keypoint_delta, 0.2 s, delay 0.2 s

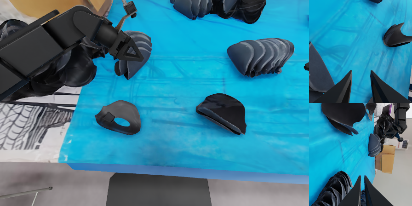R 423 270 272, -88 45 17, -43 -89 13, 6. L -52 305 351, 72 69 4, 38 -35 -86, 31. Base. Camera 451, 0 86 50, 100 0 0

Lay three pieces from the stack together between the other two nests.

R500500500502504499498496501 L467500522512489513496503508 B500500500
